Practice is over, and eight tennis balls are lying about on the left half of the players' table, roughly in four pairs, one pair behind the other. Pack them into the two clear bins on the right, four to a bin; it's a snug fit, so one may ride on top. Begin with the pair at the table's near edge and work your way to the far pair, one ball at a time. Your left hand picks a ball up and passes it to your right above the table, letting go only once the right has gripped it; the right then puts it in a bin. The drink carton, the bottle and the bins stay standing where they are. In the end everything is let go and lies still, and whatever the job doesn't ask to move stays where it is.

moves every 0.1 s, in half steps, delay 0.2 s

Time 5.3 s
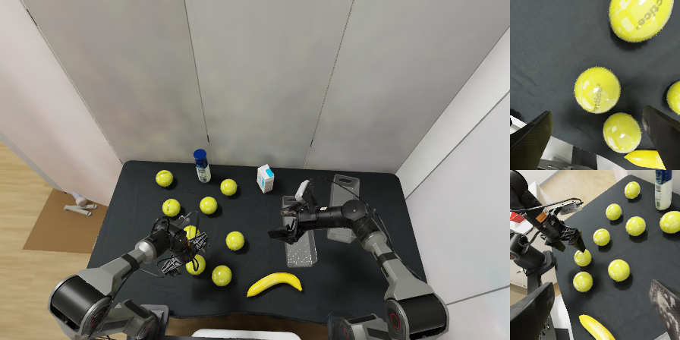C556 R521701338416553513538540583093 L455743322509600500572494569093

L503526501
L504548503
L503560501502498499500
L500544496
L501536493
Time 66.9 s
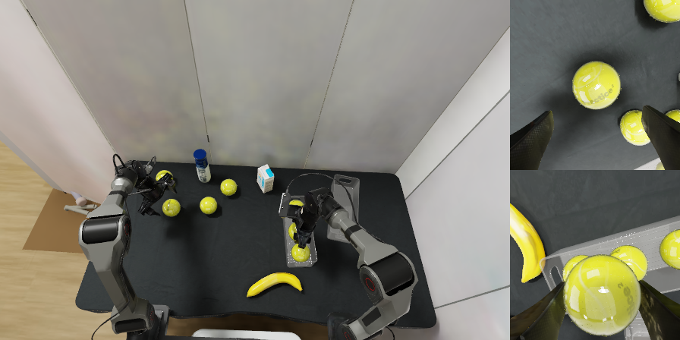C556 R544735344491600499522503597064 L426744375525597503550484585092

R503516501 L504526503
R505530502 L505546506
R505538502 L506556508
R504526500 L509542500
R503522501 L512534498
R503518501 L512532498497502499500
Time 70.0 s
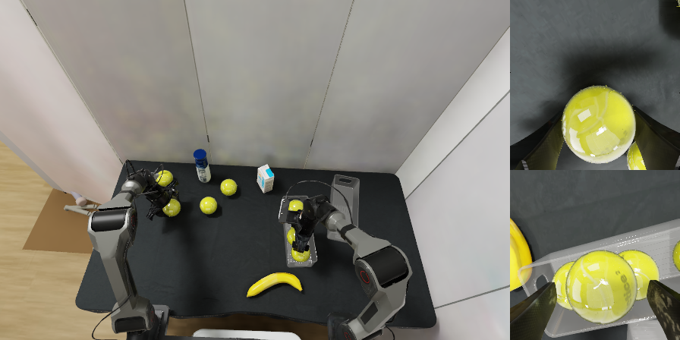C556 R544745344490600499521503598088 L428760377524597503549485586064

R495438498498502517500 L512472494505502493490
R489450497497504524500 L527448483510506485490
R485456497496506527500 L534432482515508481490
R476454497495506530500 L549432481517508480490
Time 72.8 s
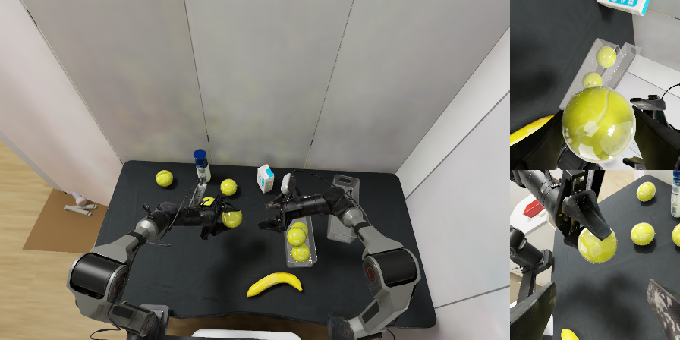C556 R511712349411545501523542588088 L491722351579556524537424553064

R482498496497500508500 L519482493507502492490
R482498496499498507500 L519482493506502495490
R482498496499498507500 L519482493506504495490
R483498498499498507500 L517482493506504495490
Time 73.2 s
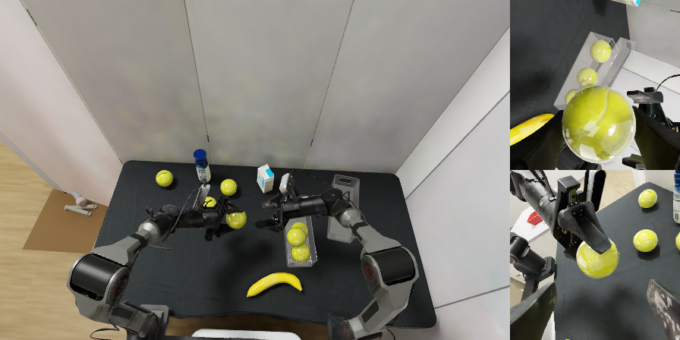C556 R509711350409541502522544587088 L494720350581553525535422551064

R487500498 L512484496506502495490
R491502496 L508486498504502495490
R493502495 L505488497
R495502494 L504488498
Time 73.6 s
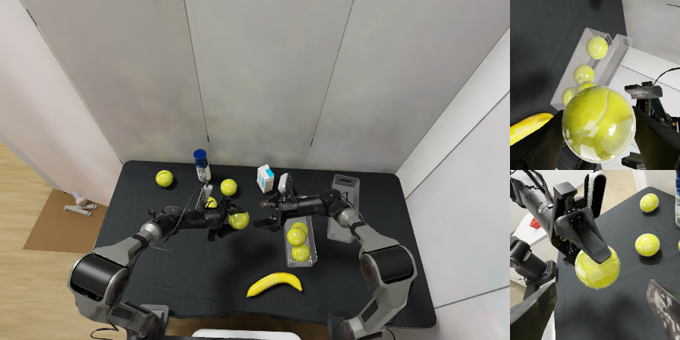C556 R508711350408539503521544587088 L496719350582551525534420550064

R495502494 L504488498
R495500494 L504490498
R495500496 L504490498
R498500496 L504490498
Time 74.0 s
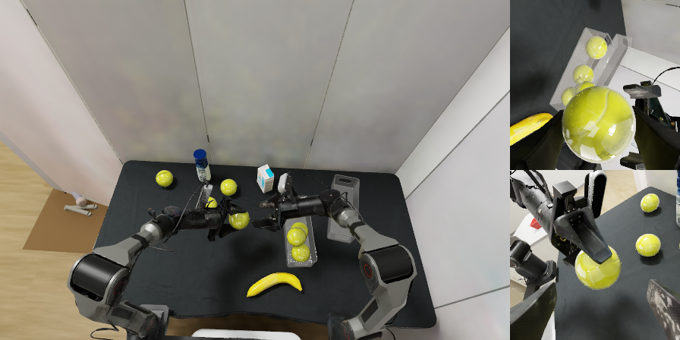C556 R507711350408539502521545587088 L496719350582551525534420549064

L504492498
L504496498
L502496499
hold
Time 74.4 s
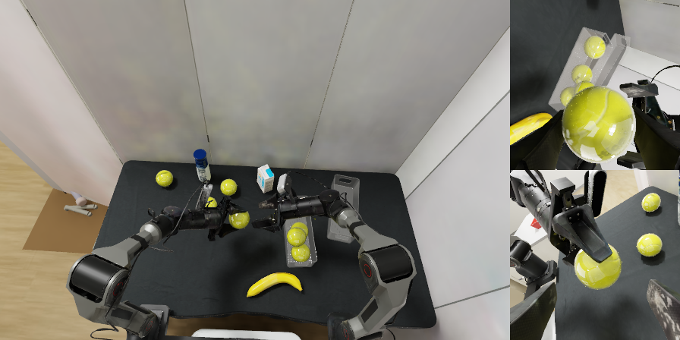C556 R507711350408539502521545587088 L496719350582550525534420549064

hold
hold
hold
hold
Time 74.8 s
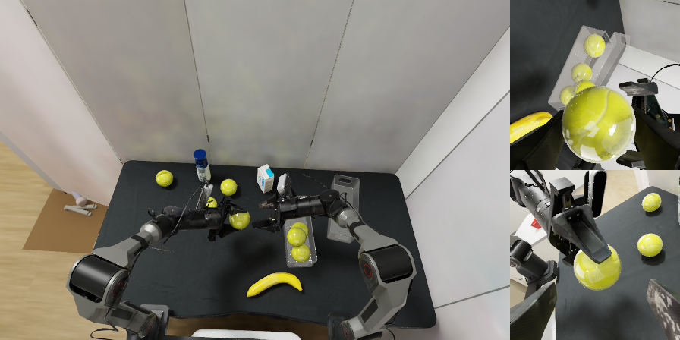C556 R507711349408539501520545587088 L496718349583550525534420549064

R477508499
R459516499
R451520501
R467516506
R473512509501504497500
R475508508
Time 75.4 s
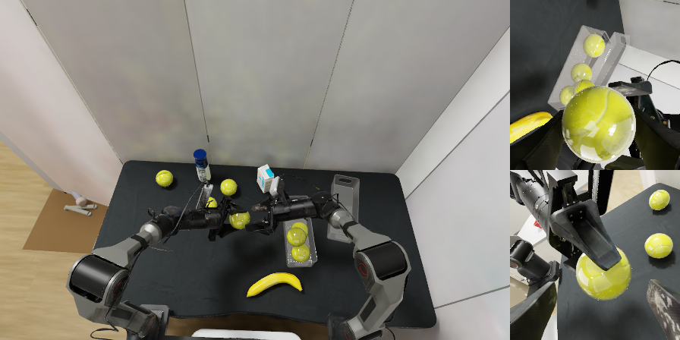C556 R500714347408538499518546587088 L496718349583550525534419549064

R476508510
R477506512
R480504513
R481502512
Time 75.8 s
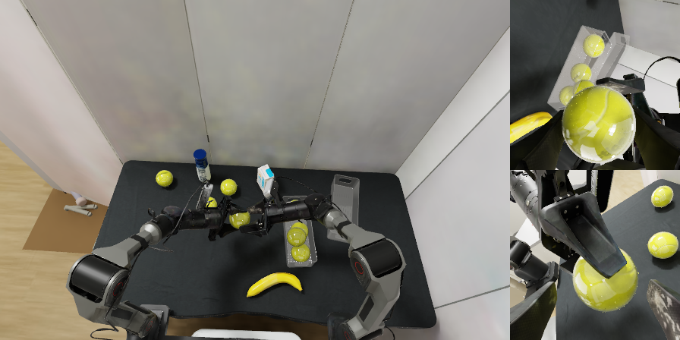C556 R497716347408539499519547586088 L496718349583550525534419549064

R481502512
R483502511
R486500512
R493498513
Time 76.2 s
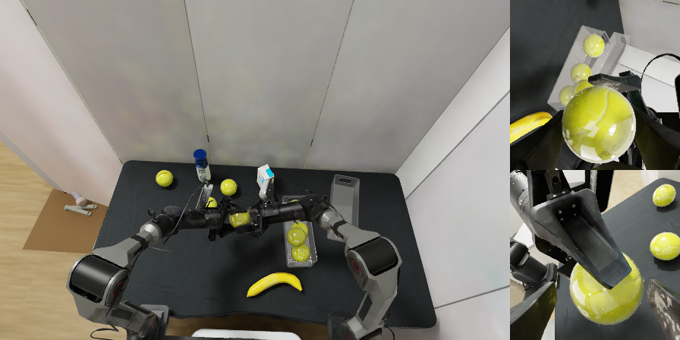C556 R494718347408539499519547586088 L496718349583550525534419549064

R497496511
R498494513
R499494512
R499494512
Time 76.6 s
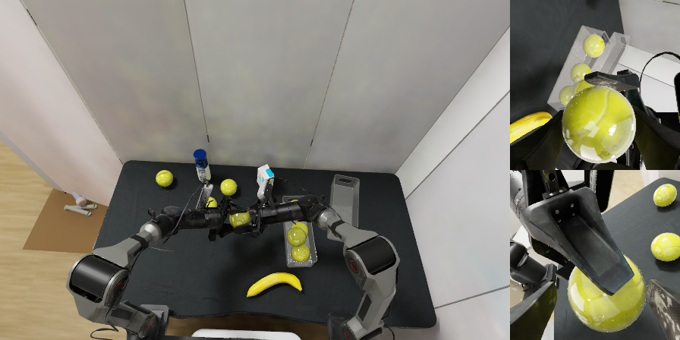C556 R493718347408539499519547586088 L496718349583550525534419549064

R500496509
R498498505
hold
hold
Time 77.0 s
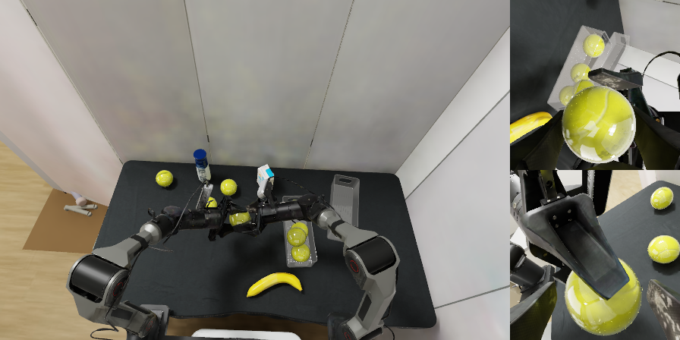C556 R493717348408539501520546587088 L496718349583550525534419549064

hold
hold
R500500500498500501461
R500500500498500501461
R500500500498500501475
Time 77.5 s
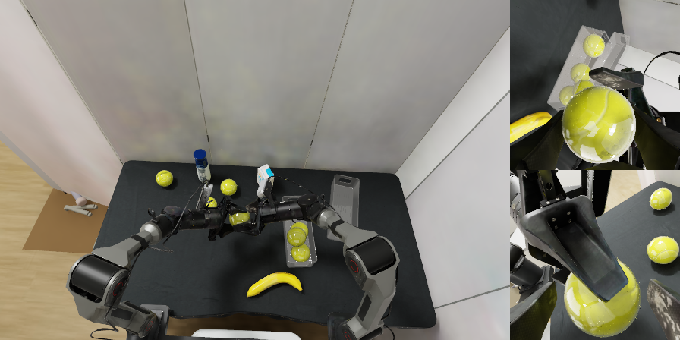C556 R493717349408539501520545587074 L496718349583550525534419549064

R500500500500500500486
R500500500498500501487
R500500500498500501487
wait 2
L500500500500500500529
L500500500500500500529
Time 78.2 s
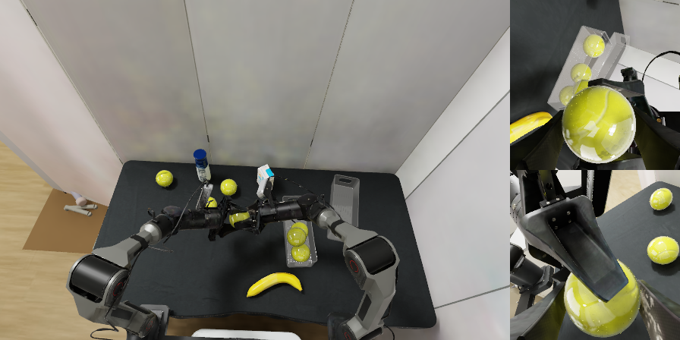C556 R493717349408539501520546587063 L496718349583550525534420549064

L500500500500500500520
R501496497
R530504500504498491490 L490502503494494505500
R559512501507496483490 L481502507487492509500
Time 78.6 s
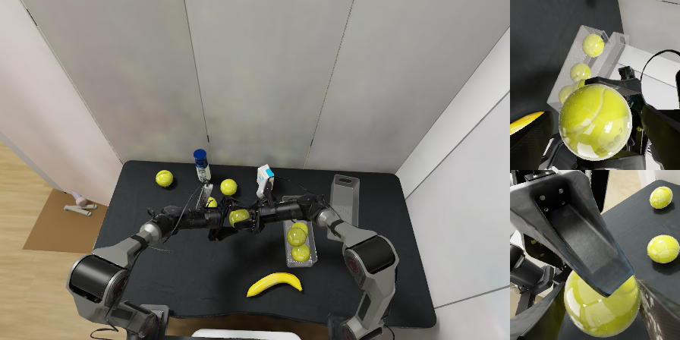C556 R493718349408539501521546586063 L496718349583550525534419549092

R581516500510496477490 L472502512484488513500
R593516501514496475490 L466504518483486516500
R595514500513494473490 L464506521483484516500
R593514501513494473490 L463508524483484516500
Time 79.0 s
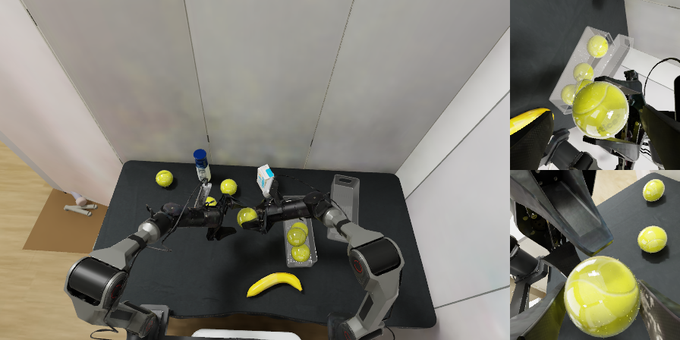C556 R503720350412548501524541588063 L494717350580555524536425556092

R593512501514494470490 L460508528483484516500
R596510502514494470490 L459510530482486514500
R594510503514494470490 L460512528481486515500
R596508506516496471490 L459520530480488513500
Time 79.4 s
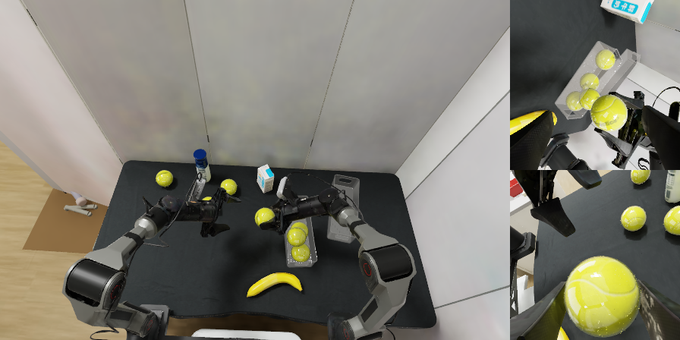C556 R517722351420560502526531591063 L488717354573563525536433564092

R595504509516496471490 L457524534478488514500
R595502509516496471490 L456526537478488514500
R595502509518494470490 L454530538479486516500
R598504510517494468490 L453534536481486515500
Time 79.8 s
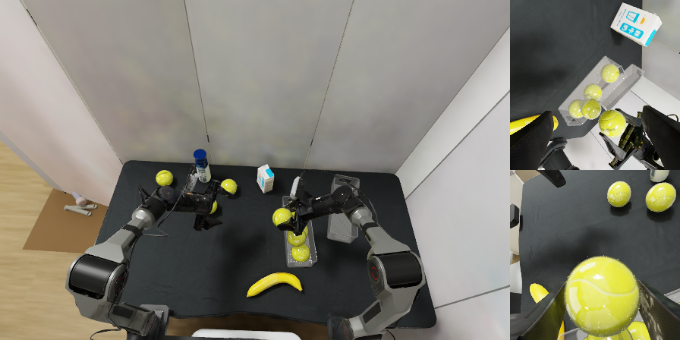C556 R532724352430571505528521594063 L481718359567570522536442573092

R596502511518494470490 L455536535481486515500
R597502513517494468490 L457538534481488515500
R597504513517494468490 L457538534481488515500
R597504513516494469490 L457540534480488513500
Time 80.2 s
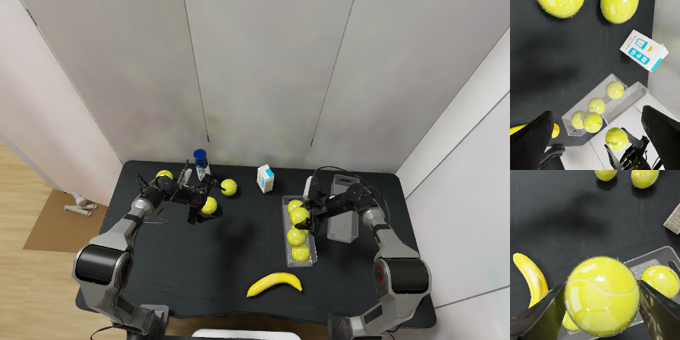C556 R546725353441580509528510595063 L474722365560577519535452581092

R599504512516494469490 L458542531480486513500
R599504512516494469490 L458546531479486516500
R599504512516494469490 L459546530481486515500
R598508514511494469490 L463548528481488515500
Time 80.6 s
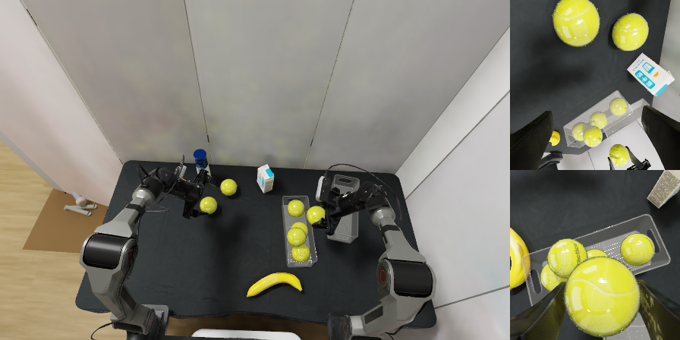C556 R561726355454588513527500596063 L468727371553583515533464587092

R596510515509494470490 L467550524481488515500
R589512515508494471490 L473548521482488514500
R568514510504494478490 L481538515485490510500
R553524511500496482490 L488536511489492508500
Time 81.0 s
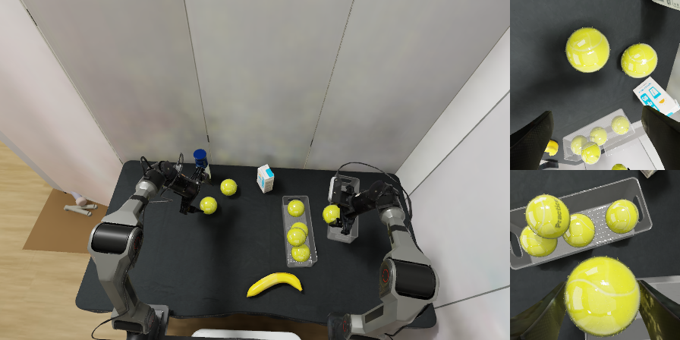C556 R575727357466593516523492597063 L463734375546588509530475592092

R544528511497498486490 L491536509489492508500
R540530511495498487490 L494536505490492507500
R535528511496498488490 L494532505492494506500
R532522510496498488490 L497528504494494505500
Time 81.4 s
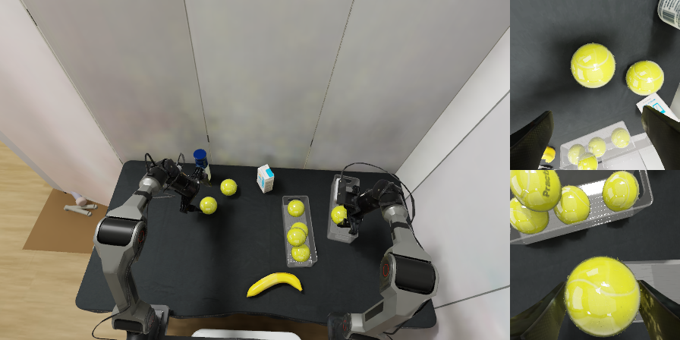C556 R581731357472595512521494598063 L461738377542591506527481595092

R528518510499498489490 L500524504494496505500
R527516508500500491490 L500522504494496505500
R526516507498500492490 L500522504496498505500
R527516508498500492490 L501522502495498503500
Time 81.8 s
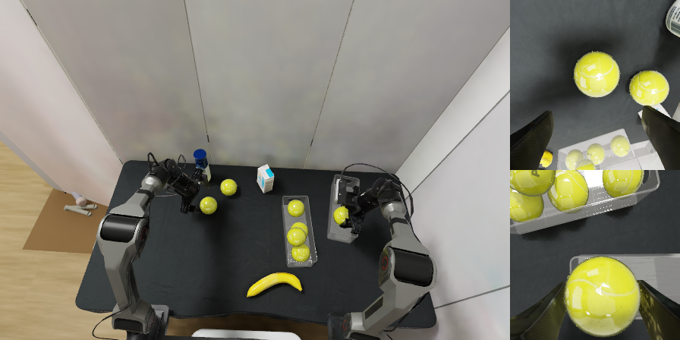C556 R584734358475596509520496598063 L460741377540592504525485596092

R524514508500500491490 L501522502495498503500
R519508506501500493490 L502518499
R516504505502500495490 L502514499
R514504506 L502510499
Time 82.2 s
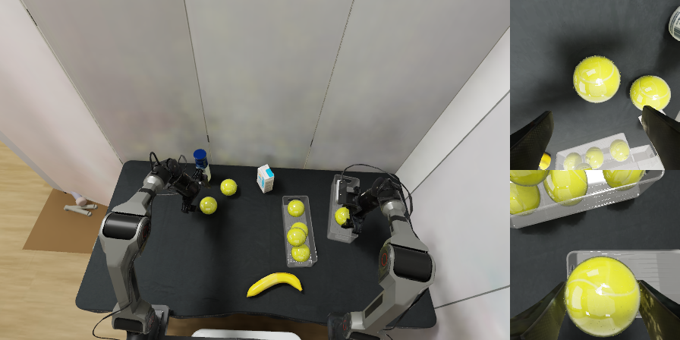C556 R585736359476597507519497598063 L460742378539592503524487596092

R513504504 L502510499
R513502504 L502510499
R511502503 L502512499
R508502503 L502510499
R505500504 L502506499
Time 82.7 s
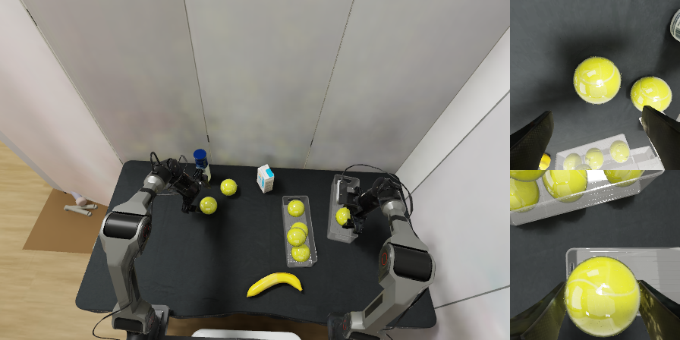C556 R586736359477597507519497598063 L460743378539592503524487596092

hold
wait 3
R502518504490502494490 L505522504
R504536507479502486490 L508544507
R501552506473504483490 L510560511
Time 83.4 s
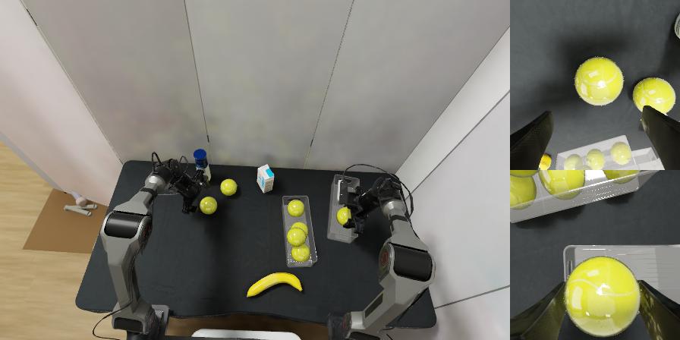C556 R587737360479597508520497598063 L461744378538592502524488596092

R498556501471502484490 L513562511
R495540496477502491490 L510544506
R496534493487500496490 L509532504
R495528494493500499490 L508522503
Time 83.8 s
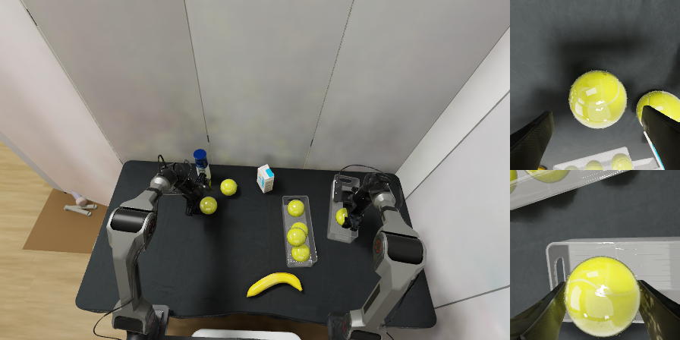C556 R588746362488599495522508597063 L462754379537593502523489597092

R495528494 L508520503
R495528494 L507518501
R494526492 L505516502
R494524492 L505514502
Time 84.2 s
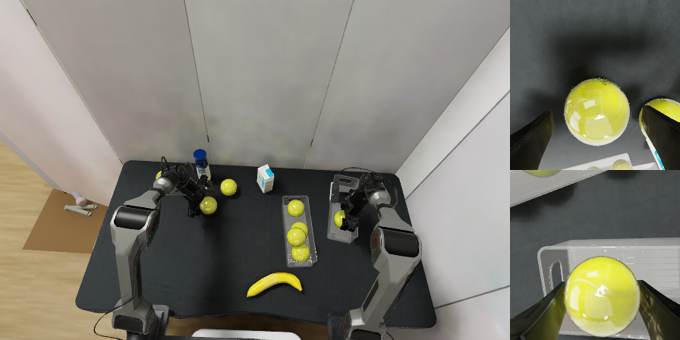C556 R588749362488599493522510597063 L462756380537593502523489597092

R494524492 L504512500
R494524492 L504512500
R493522490 L504512500
R493516490 L504508500
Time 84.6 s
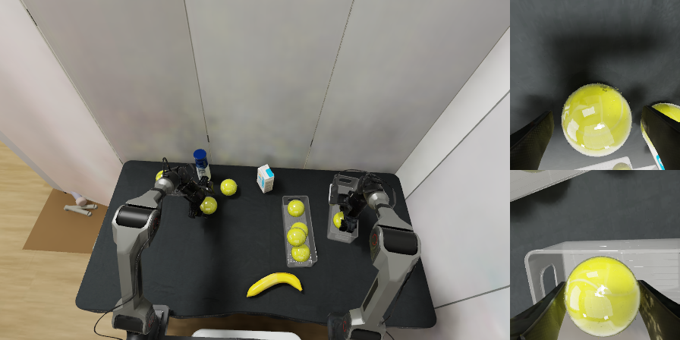C556 R588753362488599493523509597063 L463759380537593502523489597092

R493510490 L504504498
R494506492 L504502498
R494504492 L504502498
R493504490 L504502498
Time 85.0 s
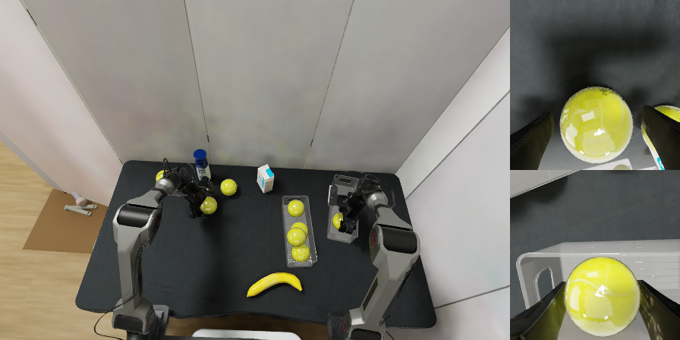C556 R588755362488599493523509597063 L463760380537593502523489597092

R495504491 L504502498
R497502495
hold
hold
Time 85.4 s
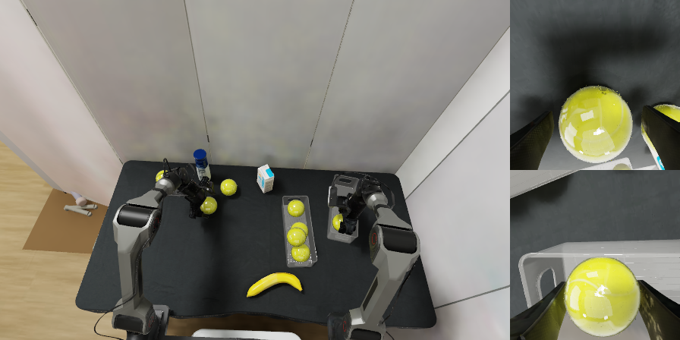C556 R588755361488599492523510597063 L463760380538592502524488596092

hold
R499498498500500500514 L500500500500500500460
R499498498500500500511 L500500500500500500460
R499500498500500500506 L500500500500500500472
L500500500500500500487
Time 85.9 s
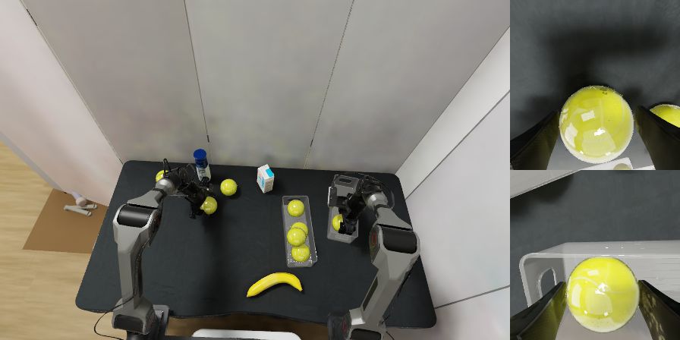C556 R588755361488599492522510597074 L463760380538592502524488596064

R503470501506500499500 L500500500500500500487
R504438503515500499500 L500500500500500500487
R505414504520500499500
R494406501518502504500 L499488498507504496490
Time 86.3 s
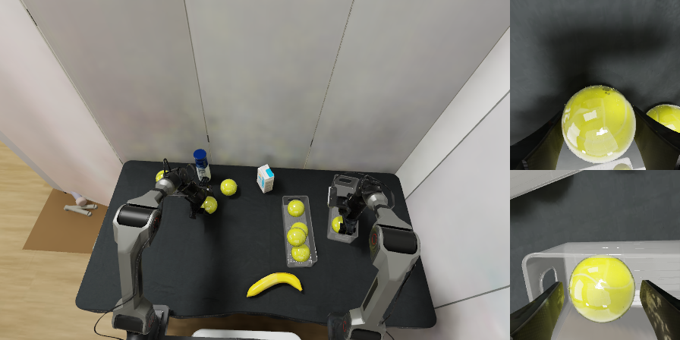C556 R588752361488599495522508597074 L463760380538592502524488596064

R482408500517504511500 L498478496511508492490
R475412500516506517500 L498470496517510489490
R463414503519508519500 L498460496518510486490
R454416504523510522500 L498452501522508486490
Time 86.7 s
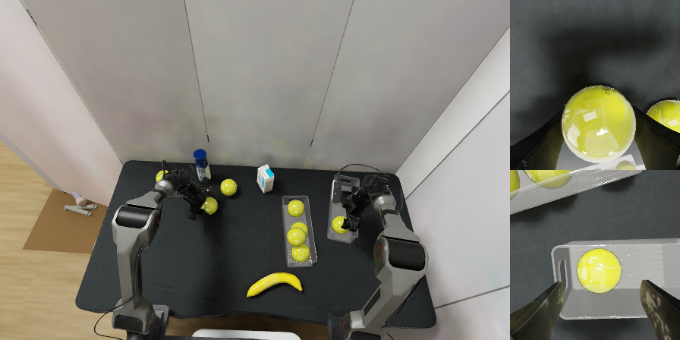C556 R586738361485599504522499597074 L464759378541591503528485595064

R450422504525510521500 L500452500520508487490
R438434498519508524500 L505452493520510487490
R427442495515508524500 L510450488520510487490
R420446494511508526500 L512448485520510487490
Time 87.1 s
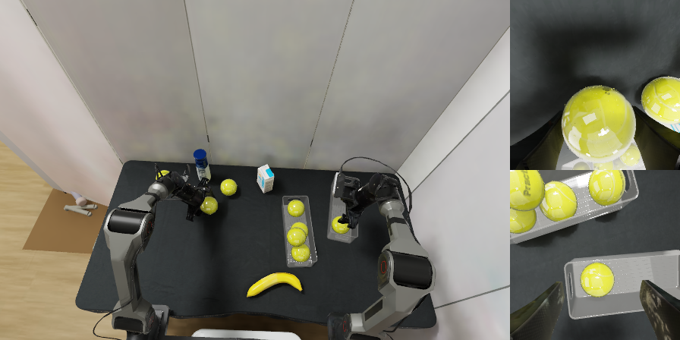C556 R579726361475596516527490596074 L465753377548587509531473591064

R415454493505508527500 L519446481520510487490
R412462492499508528500 L525444478521510484490
R410468488495506530500 L529444474521510484490
R408474485491506530500 L532446474522510486490
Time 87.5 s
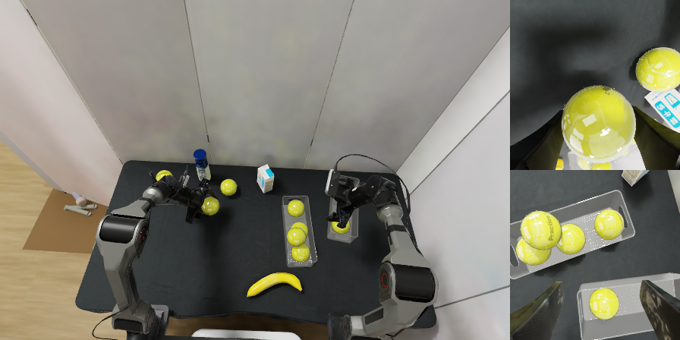C556 R566719360464591521530491595074 L468746373555582514534462586064

R408478483489504531500 L535448473520510487490
R407480481486504530500 L537448472520510487490
R407482481483502532500 L539448471520512487490
R407486481480502531500 L542448472521512484490
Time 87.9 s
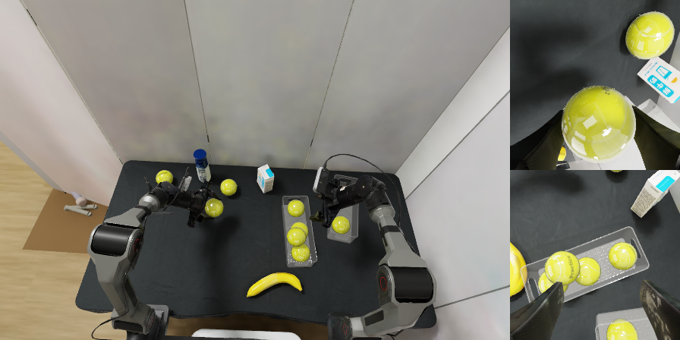C556 R551716358451585517532500595074 L473740368562576519535451580064

R414492482479502529500 L538452473519512485490
R413494485480502531500 L540450472522512486490
R410492484479502533500 L543448471524512485490
R423494486482502530500 L540452472520510487490
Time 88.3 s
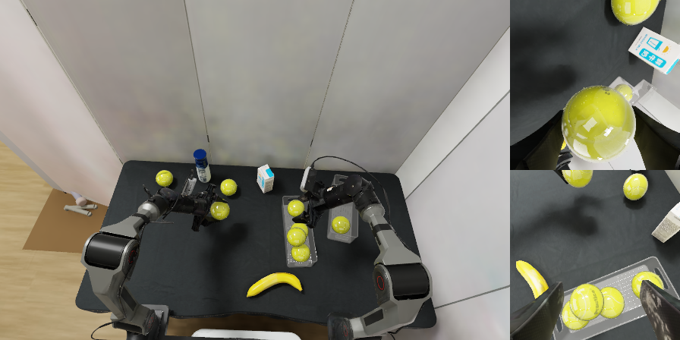C556 R537714355438578509531513594074 L480733362569569522537441572064

R421492487481504533500 L543450471521512484490
R420492490482506534500 L546448467523512483490
R434492494486506530500 L537456472520510487490
R442492497490506528500 L534458475519508488490
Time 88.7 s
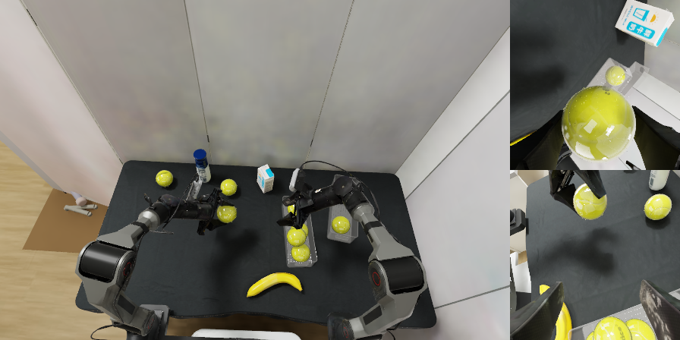C556 R524713351426567501527528592074 L487727357575562524536431563064

R447492498492506527500 L530462480517508489490
R452492498492506527500 L528464481515508490490
R462494502493504522500 L523468483511506492490
R468494503495504521500 L518474486510504493490
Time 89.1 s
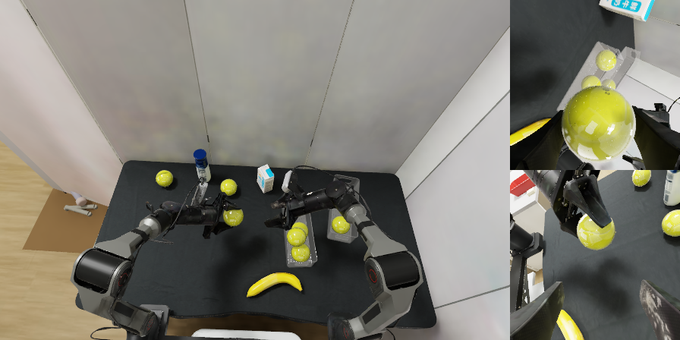C556 R515712350417556500525537590074 L492723353579556525535425555064

R473494505496506518500 L515476490508504494490
R475496504496506518500 L511478492508504494490
R477496503497506515500 L511478492508504494490
R479496504497504515500 L511480492506504495490
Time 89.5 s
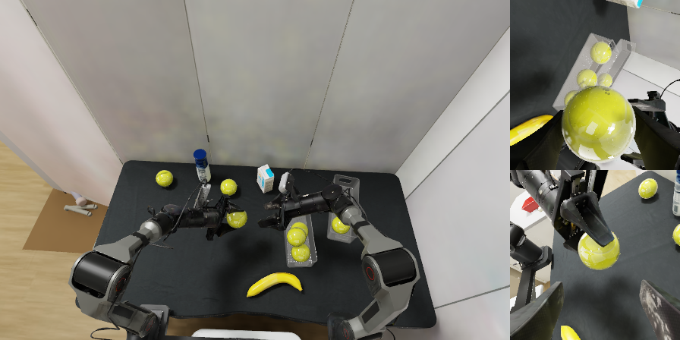C556 R511712349413549500522541589074 L494721351581553525535422553064

R479496504497504515500 L511480492506504495490
R484496504496504513500 L510480493506502495490
R488496504497504508500 L506482495504502495490
R493498504 L505484497
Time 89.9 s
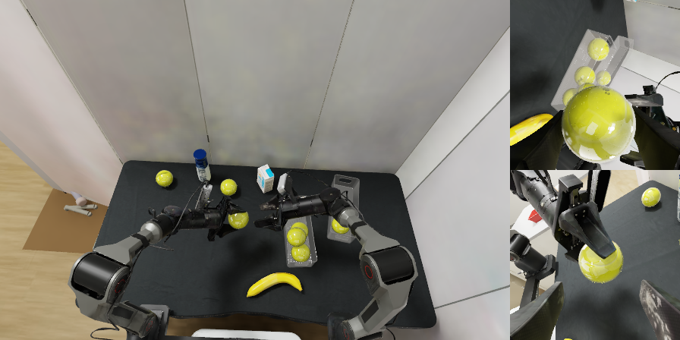C556 R508711349409541501521544587074 L495720350582552525534421551064

R496498505 L504484498
R498498505 L504484500
R498498505 L503484501
R498500505 L503486501
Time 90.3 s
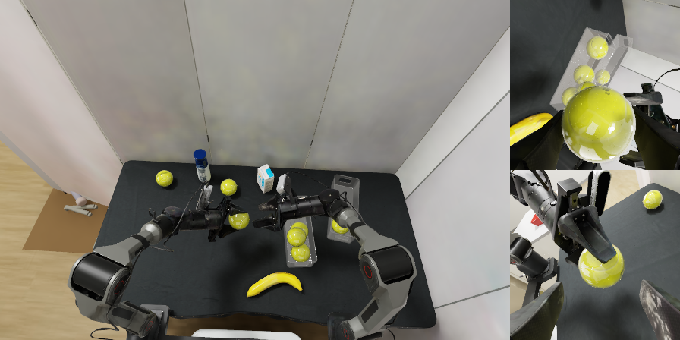C556 R507711349408540501520544587074 L496720350582551525534420550064

L502490499
L503492501
L503494501
L503494501
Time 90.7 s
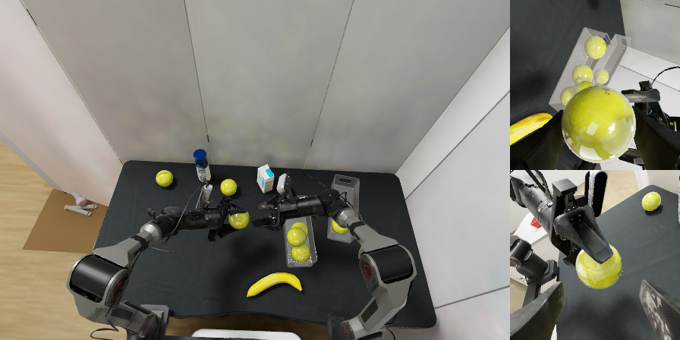C556 R507711349408540501521545587074 L496719350582551526534420550064

L501496502
hold
hold
hold
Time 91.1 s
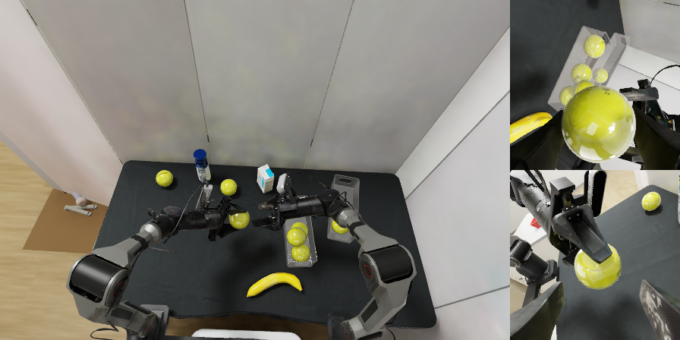C556 R507711349408540502521545587074 L496718349583550525534420549064

hold
hold
R477508499498500501519
R459516499498500501519
R452520498500500500509
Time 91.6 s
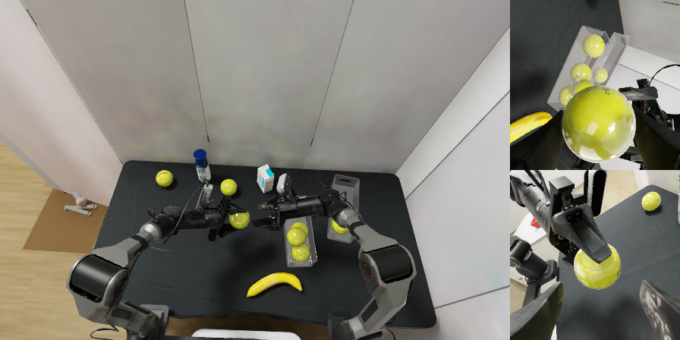C556 R507711349408540501521545587078 L496718349583550525533420549064

R466512500
R472506503
R472504503
R473504505
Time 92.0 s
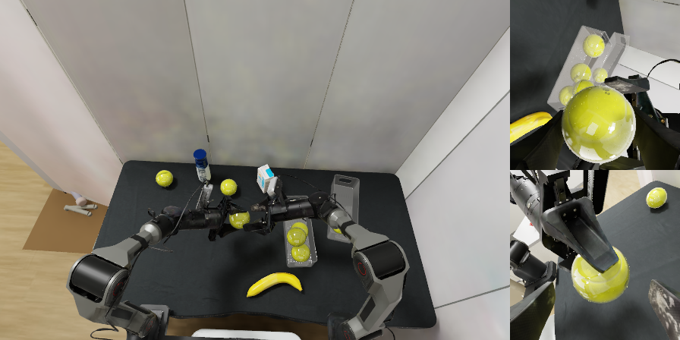C556 R500715348408540501521546586091 L496718349583550525533420549064

R475502504
R479500504
R481500503
R481500503502500504500
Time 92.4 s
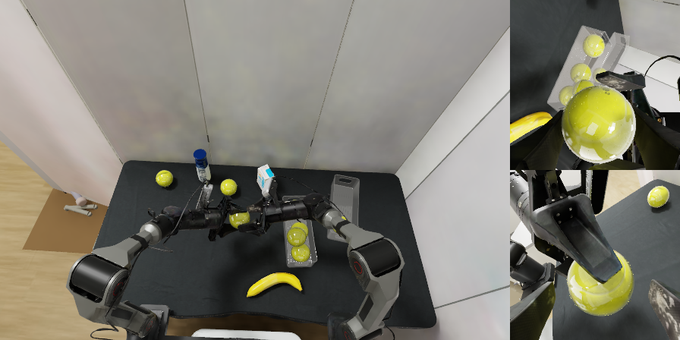C556 R496717348408540501521546586091 L496718349583550525533420549064

R481500503
R487496505
R491494505
R496492505
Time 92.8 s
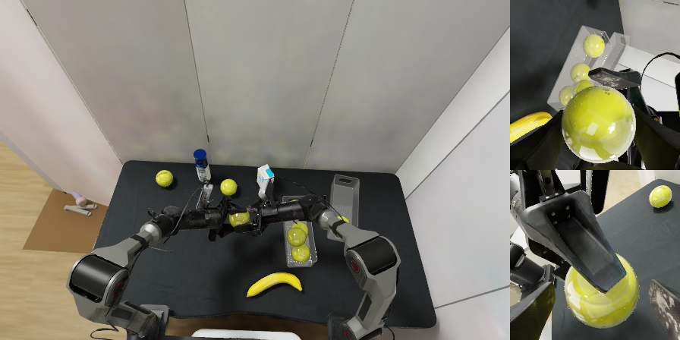C556 R493718348408539501521547586091 L496718349583550525533420549064

R496492505
R497492504
R497492504
R499494503
R498496501
